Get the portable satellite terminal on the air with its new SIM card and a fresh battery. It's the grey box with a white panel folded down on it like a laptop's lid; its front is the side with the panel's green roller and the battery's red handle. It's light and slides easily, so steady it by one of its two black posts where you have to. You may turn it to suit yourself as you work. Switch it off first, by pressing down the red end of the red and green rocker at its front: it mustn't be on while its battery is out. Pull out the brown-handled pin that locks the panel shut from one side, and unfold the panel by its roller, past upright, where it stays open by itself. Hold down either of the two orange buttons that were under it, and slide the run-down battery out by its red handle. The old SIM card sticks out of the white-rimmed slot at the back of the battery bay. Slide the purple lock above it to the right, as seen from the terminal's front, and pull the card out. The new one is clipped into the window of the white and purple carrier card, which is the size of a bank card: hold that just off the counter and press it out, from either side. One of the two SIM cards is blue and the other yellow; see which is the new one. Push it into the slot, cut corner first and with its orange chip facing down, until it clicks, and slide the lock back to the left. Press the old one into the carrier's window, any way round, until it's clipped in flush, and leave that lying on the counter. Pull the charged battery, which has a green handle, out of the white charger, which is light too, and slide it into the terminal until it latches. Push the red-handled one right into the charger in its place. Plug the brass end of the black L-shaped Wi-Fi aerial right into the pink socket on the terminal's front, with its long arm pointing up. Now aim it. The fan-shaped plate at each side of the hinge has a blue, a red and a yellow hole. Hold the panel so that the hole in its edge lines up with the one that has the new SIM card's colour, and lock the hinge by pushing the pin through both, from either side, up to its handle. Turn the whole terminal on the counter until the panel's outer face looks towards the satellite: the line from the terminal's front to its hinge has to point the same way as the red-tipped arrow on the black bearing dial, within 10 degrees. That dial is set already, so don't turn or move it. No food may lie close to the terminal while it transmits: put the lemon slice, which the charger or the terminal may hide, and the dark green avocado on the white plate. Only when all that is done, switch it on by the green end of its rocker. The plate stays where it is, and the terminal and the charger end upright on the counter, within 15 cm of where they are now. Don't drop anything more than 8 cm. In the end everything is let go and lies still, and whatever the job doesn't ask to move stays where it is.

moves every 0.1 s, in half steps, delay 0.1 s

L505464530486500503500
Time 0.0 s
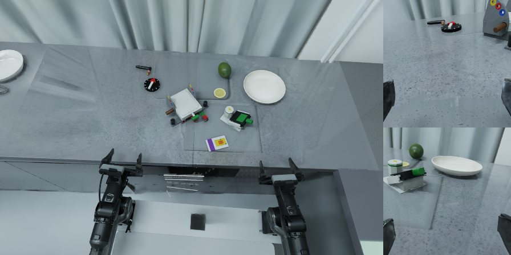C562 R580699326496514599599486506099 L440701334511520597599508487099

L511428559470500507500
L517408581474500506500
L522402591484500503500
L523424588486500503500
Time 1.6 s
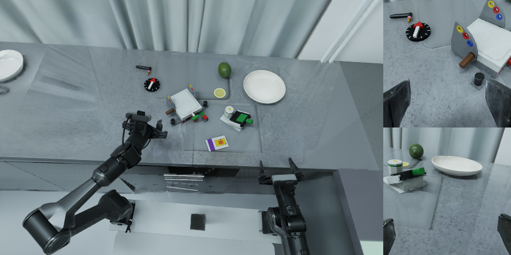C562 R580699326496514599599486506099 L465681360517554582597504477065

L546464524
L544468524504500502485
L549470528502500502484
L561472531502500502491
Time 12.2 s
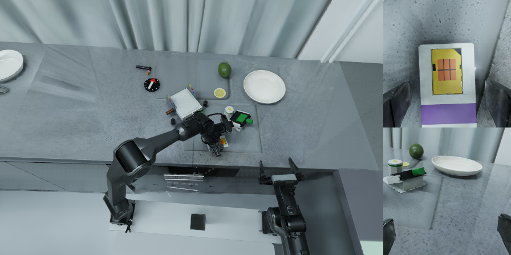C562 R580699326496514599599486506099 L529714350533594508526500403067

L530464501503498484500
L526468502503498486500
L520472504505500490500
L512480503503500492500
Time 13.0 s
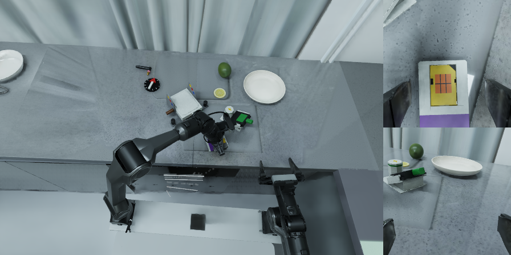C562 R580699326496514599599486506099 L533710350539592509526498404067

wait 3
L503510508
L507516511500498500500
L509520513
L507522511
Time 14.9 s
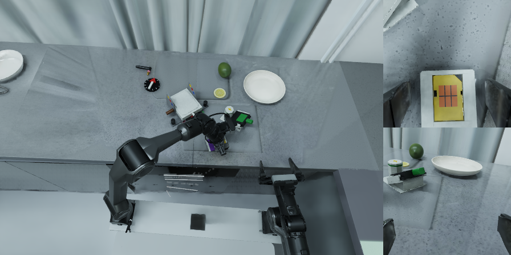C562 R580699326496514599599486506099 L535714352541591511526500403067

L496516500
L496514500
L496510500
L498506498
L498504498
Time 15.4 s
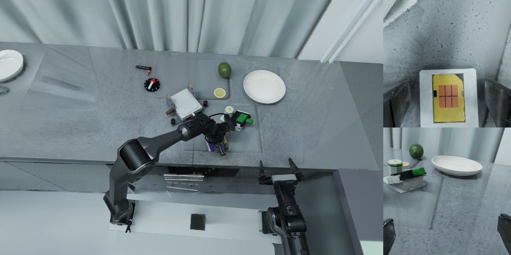C562 R580699326496514599599486506099 L535715352540591510526499403067

L498504498
L498504498
L498504498
L498504498
L498504498
L498504498
L498504498
L498504498
L498504498
L498504498
L498504498
L498504498
L498504498
L498502498500498502479
L498502500500498502479
L498502498500500502488
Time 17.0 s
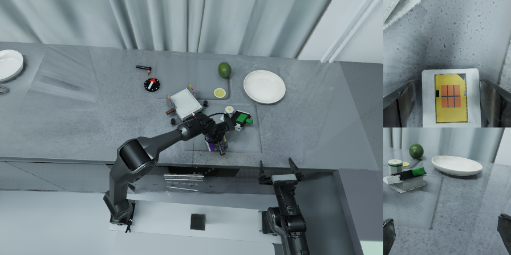C562 R580699326496514599599486506099 L534715353541591511527500404056

L500502496500502502493
L500502496500502502493
L500502496500502502493
L500502496
L500502496
L500502496
L500502496
L500502496
L500502496
hold
L500502496
R498478518490500499500 L500492496500500502460
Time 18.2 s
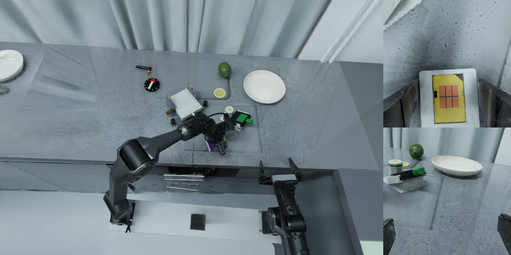C562 R580699326496514599599486506099 L534715353540591511527500404053

R497454536480502498500 L498480496
R494430551474502496500 L498470496
R494426569476504496500 L494454495495498492490
R495444583474504496500 L492438497493492485490
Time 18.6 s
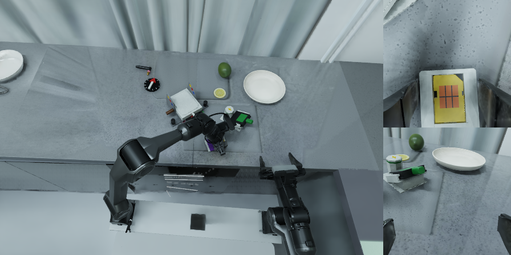C562 R580694331496527596599486508099 L533715352538592510528499404053

R497466579476506496500 L494430501492490479490
R481458564478502506500 L491412507491484469490
R466448549479500514500 L486404505489478461490
R452440526480496526495 L484396503486476455490
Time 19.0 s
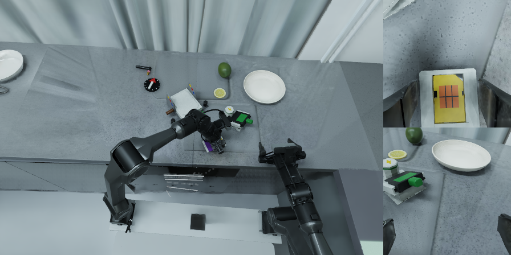C562 R578689341496541591599489510099 L530709350544590505534489407053

R447438511481494536495 L486392505486474451490
R442438497483490540495 L489390509486472451490
R435438493484488544500 L487390509486472451490
R435438491485488541500 L487392509486472451490
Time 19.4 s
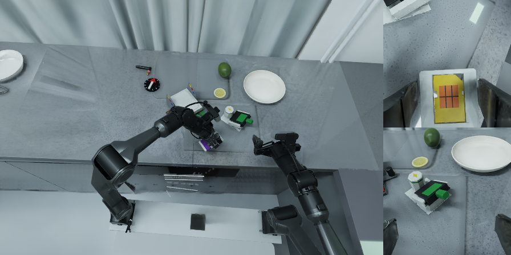C562 R568680343483549586599510514093 L526697349560580503543471415053

R435436491485486541500 L487392509484472451490
R433436492486486543494 L487392509484470451490
R431436492486486543494 L487392507484470451490
R433434492484486546495 L484392505484470451490
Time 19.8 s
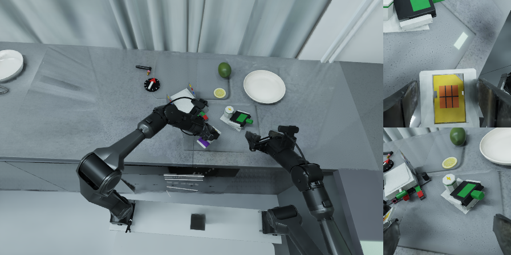C562 R558671341466550580592534518089 L522685349574567506548453426053

R433432490484486546500 L485392507482470451490
R431432488484486548500 L483392509480470450490
R429430486484486548500 L483392507480470450490
R428430484484484548494 L481392508480470450490
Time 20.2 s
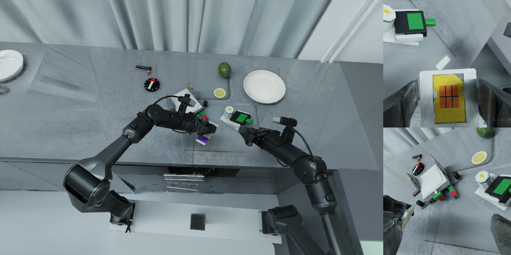C562 R549662340451547573581555519086 L518673348585551512547436440053

R426430482484484550494 L481392508480470452490
R426428482484482550495 L479394508478470452490
R426428480484482550500 L479394508478470452490
R424424478484482550500 L477394508478472450490
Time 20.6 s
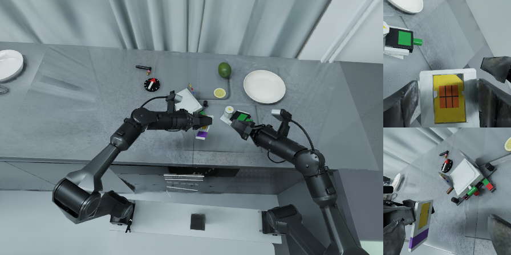C562 R540655340438540567566573518079 L514662347591536520542422453053

R424424478482482550500 L475394508478472450490
R428418478484484552494 L475396508478472450490
R430418478484484552494 L473396508478472452490
R430416478486484553494 L473398508476472452490
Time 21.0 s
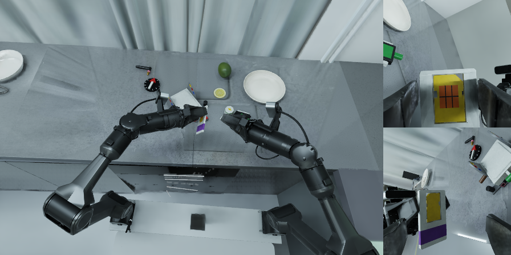C562 R527646339424529558544589512074 L509648347592517534528409471053

R430414476486482553500 L472398506476474452490
R430416474486482553500 L474400504476474452490
R427418472486482553500 L474402504476474452490
R450436474491484537500 L482426505485482465490
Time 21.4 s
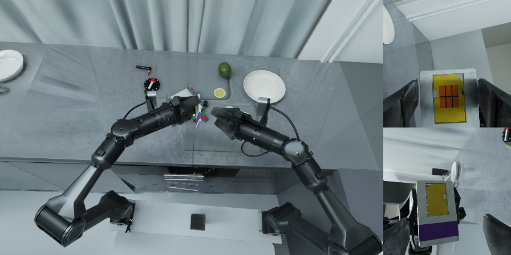C562 R516637338416513552519598505070 L505635348588503548511402486053

R472452476498488522500 L493446507494492476490
R488462475503490512500 L501462506499498488490
R492466473505488508500 L504468504501500492490
R492468471504488506500 L504470504503500494490
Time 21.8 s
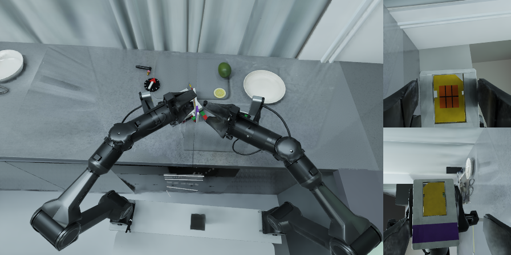C562 R512634338415506552508600501070 L503631348585497553501400493053

R493470470504488506500 L504472504505500494490
R494476474504488504500 L504480504
R494484478502490502500 L504490506
R499490486 L504498506
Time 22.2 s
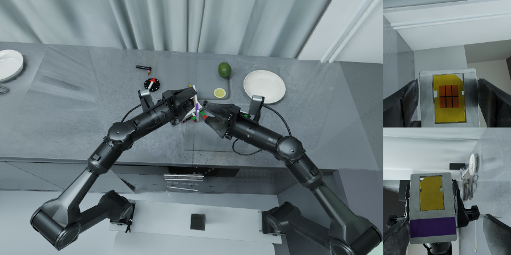C562 R511631336413504549506600503070 L503627348584493553498400490053

R501494494 L504502504
R504498498
hold
hold
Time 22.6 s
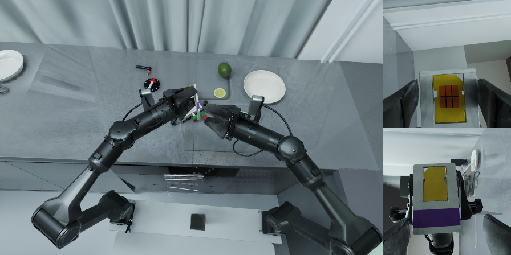C562 R511630335412504547506600503070 L503627349584494553498400490053

hold
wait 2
R500492500504498502500
R502482500506496503500
R492480505506496501500
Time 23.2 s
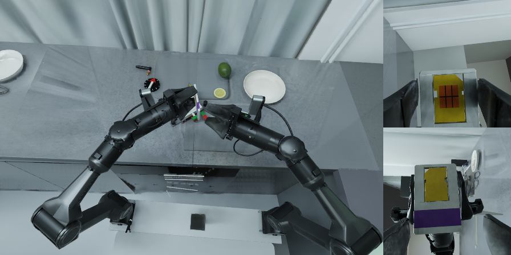C562 R511630335412503547506600503070 L503627348584493553498400490053

R483482507
R477490512
R479500514
R481508516
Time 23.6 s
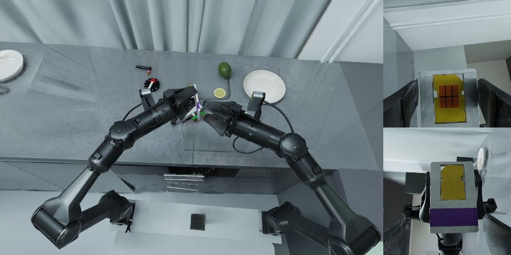C562 R510626335411500545503600507070 L503627348584493553498400490053

R481512516
R481512518
R481512518
R483510515
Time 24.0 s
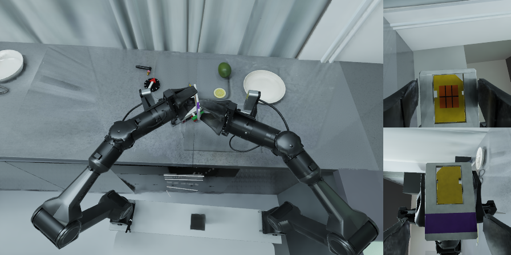C562 R508627336411501545504600506070 L503627348584493553498400490053

R487506511
R491504509
R495502506
R495502506
